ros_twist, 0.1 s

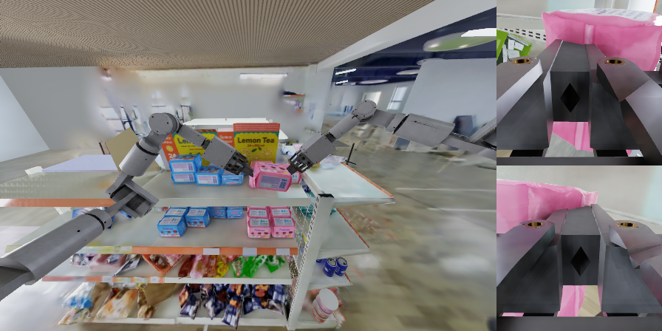R 624 -155 495, 6 66 -75, 14 -75 -65, 0. L 606 -4 512, 5 -80 -59, 12 -58 80, 0. Base. Camera 96 -1 791, 90 2 -43, 1 -100 -1

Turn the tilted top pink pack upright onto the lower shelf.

right_twist: {linear: {x: -0.049, y: 0.026, z: 0.002}, angular: {x: -0.01, y: 0.02, z: -0.04}}
right_gripper: {position: 0.000}
left_twist: {linear: {x: -0.038, y: 0.029, z: -0.017}, angular: {x: -0.14, y: -0.06, z: -0.08}}
left_gripper: {position: 0.000}
cmd_vel: {linear: {x: 0.000, y: 0.000}, angular: {z: 0.00}}
